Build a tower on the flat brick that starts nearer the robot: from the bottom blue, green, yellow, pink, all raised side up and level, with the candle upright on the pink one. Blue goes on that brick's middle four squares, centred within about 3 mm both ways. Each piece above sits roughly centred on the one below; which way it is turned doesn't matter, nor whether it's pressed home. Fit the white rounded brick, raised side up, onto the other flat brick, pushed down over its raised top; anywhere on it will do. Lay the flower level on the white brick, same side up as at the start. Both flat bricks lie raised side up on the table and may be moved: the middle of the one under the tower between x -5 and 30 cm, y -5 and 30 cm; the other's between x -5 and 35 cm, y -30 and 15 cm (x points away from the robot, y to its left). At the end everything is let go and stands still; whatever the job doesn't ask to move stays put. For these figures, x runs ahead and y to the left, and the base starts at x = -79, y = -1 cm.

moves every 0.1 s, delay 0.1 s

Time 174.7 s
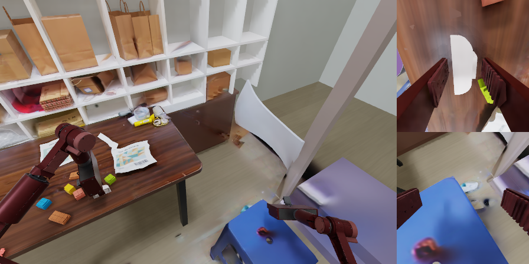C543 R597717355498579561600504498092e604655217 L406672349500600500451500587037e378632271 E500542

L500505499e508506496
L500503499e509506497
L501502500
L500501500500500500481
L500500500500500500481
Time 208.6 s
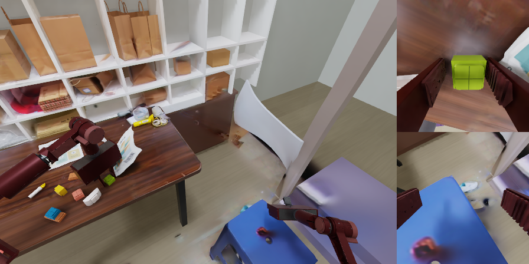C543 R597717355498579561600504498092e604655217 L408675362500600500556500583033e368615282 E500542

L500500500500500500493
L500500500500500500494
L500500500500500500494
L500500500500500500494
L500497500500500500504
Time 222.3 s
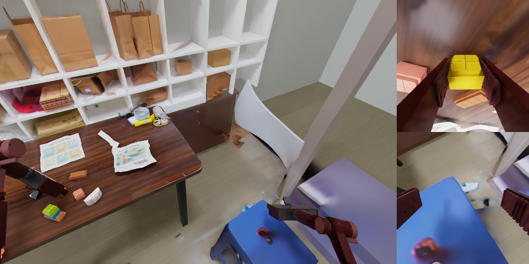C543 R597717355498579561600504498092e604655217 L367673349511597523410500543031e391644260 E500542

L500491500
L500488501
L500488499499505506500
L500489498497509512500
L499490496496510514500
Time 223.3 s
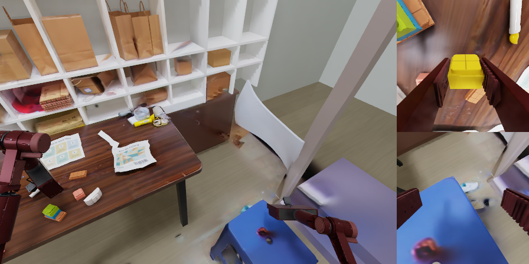C543 R597717355498579561600504498092e604655217 L367663345482597514428477566031e387642261 E500542

L499493491496511514500
L499493491496511514500
L499494491496510514500
L499494490496510514500
L499494490496510514500
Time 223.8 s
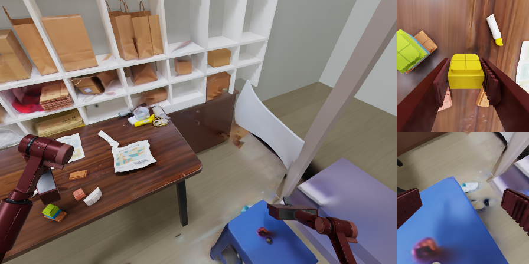C543 R597717355498579561600504498092e604655217 L366660340460591513450466580031e383642257 E500542

L499494490496510514500
L499494490495510514500
L499494490495510514500
L499494490496510514500
L499495490496510514500e494503488
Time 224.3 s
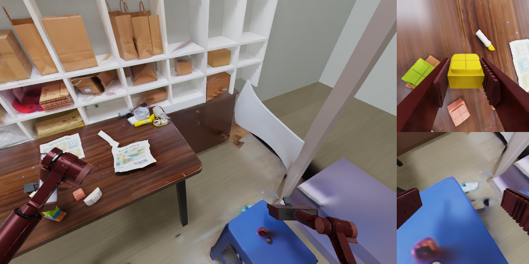C543 R597717355498579561600504498092e604655217 L366656335440579516476464590031e378642253 E500542

L499496490496510514500e494503487
L500497490496510514500
L499498494497506508500
L499498494498506508500
L500498492497508511500
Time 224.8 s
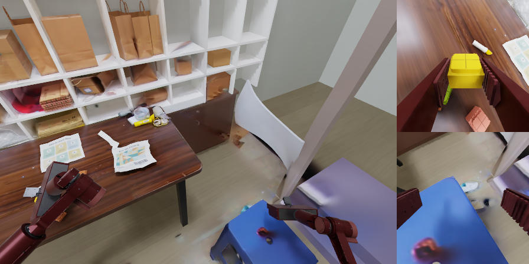C543 R597717355498579561600504498092e604655217 L366654331428566522497466594031e374643247 E500542

L500499493497506508500
L499500494498505507500e499503489
L499501493498506509500e499504486
L500502492497506509500
L500501496498504505500
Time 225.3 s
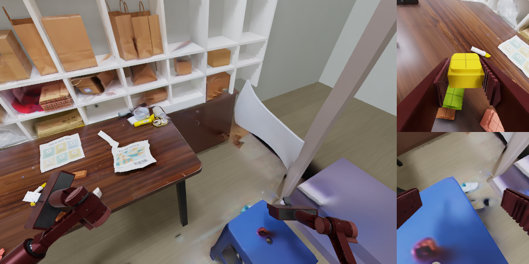C543 R597717355498579561600504498092e604655217 L366654327421554527513472595031e371643242 E500542

L500501497499504505500
L501501496498505506500
L500502495498504506500e500503489
L500502496498504506500e502504489
L501502496498503505500
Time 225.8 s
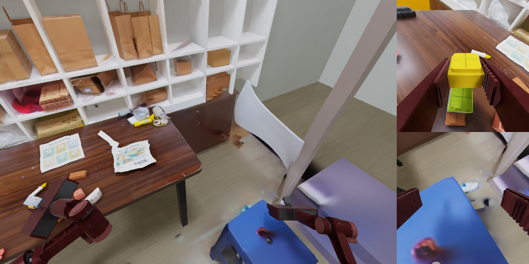C543 R597717355498579561600504498092e604655217 L366655326418547532523477595031e369643238 E500542

L501502498499502503500
L502502499
L502502499
L502502500499500501500
L501501500e509505496
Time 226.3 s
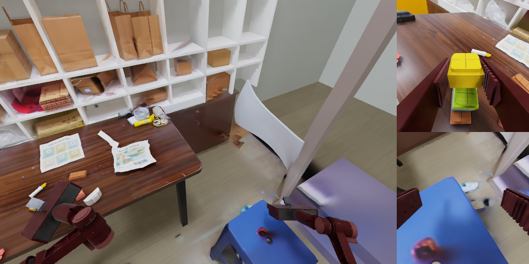C543 R597717355498579561600504498092e604655217 L366656325417545532525479594031e369644237 E500542

L502501500500500501500e510506495
L502503499
L502502499499500501500
hold
L501501500
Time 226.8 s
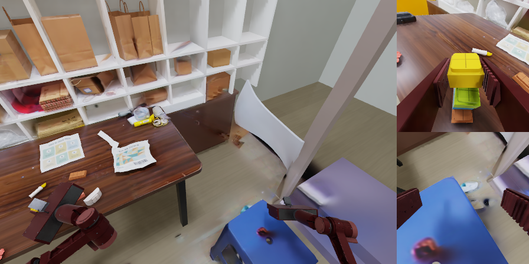C543 R597717355498579561600504498092e604655217 L367657325416544532526480595031e372646235 E500542

L501502501e508504497
L502501501500500501500e510505497
L502502500
L502502501499500501500
hold
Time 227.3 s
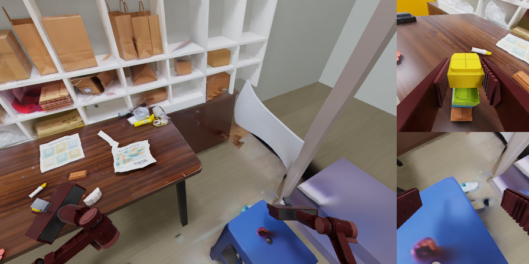C543 R597717355498579561600504498092e604655217 L368658325415543532526481595031e374647235 E500542

hold
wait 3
L501501500500500501500
L502503500
L503504500499500502500
L502503500
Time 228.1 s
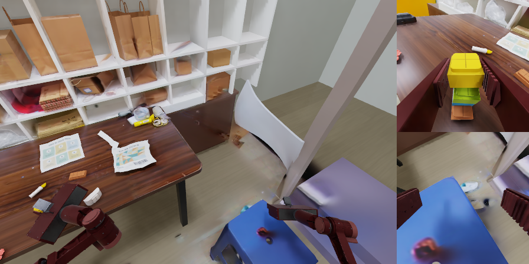C543 R597717355498579561600504498092e604655217 L369659325415542531527483595031e375647235 E500542

L502502501
L502502501500500501500e510504497
L502502501e511504496
L503502500499500502500
L502500501
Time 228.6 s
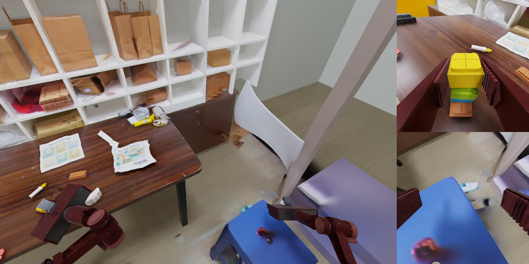C543 R597717355498579561600504498092e604655217 L370660326414540531527484595031e378648235 E500542

L502500501499500502500
L502500501
L502500501499500502500
L502500501499500503500e509503499
L501500501499500503500e510503498
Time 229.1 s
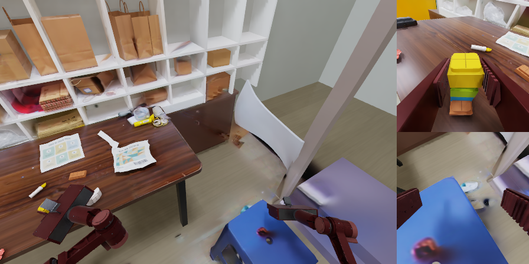C543 R597717355498579561600504498092e604655217 L371659326412537530528487595031e379648236 E500542

L501502500498499503500
L501502501497499504500
L501501501497500504500
L501501501497500505500
L501501501497500506500
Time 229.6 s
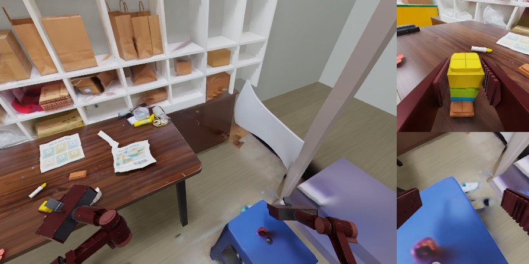C543 R597717355498579561600504498092e604655217 L371660326410532528527494596031e382649236 E500542

L501501500498500505500e508503498
Le508503496
hold
hold
hold
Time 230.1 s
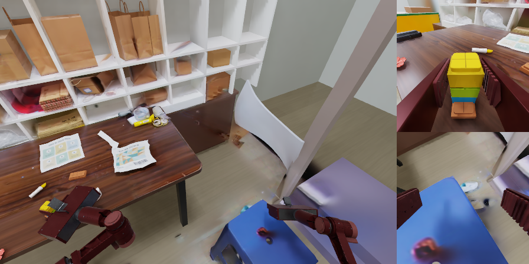C543 R597717355498579561600504498092e604655217 L371661326408529527528497596031e384649236 E500542

L500502500499500501500
L499503500498500502500
L499502500499500501514
L500501500500500500512
hold
hold
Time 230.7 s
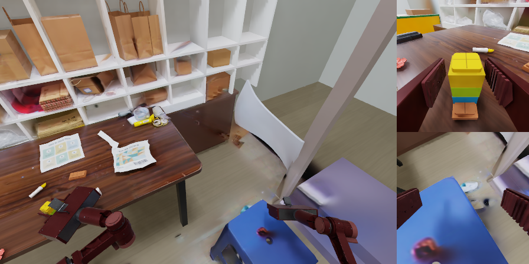C543 R597717355498579561600504498092e604655217 L371661326408528527528499596044e384649236 E500542

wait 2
L500497500
L500493501
L500491500
L500490500e505502497
L500489500500500500532e506503496
L501489500500500500532
